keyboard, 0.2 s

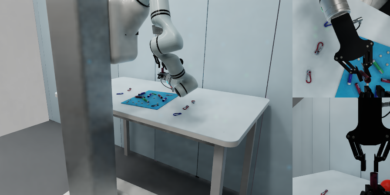R 88 221 1201, -22 0 98, 98 0 22, 12. L 82 179 1225, 0 100 0, -99 0 15, 16. Camera 390, 0 28 96, 100 1 0

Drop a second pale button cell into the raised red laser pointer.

R> x12 L> a39 f20 w22 x1
